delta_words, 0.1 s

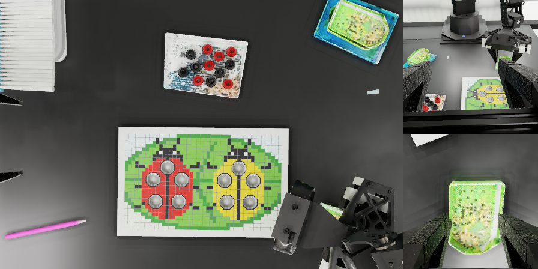R 207 718 -128, 0 100 0, 33 0 94, 46. L -177 452 1, 100 4 0, 0 -1 -100, 59. Camera 730, 1 100 1, 100 -1 0

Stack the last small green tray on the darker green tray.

R tipaway 0 close 8 L right 0 tipaway 0
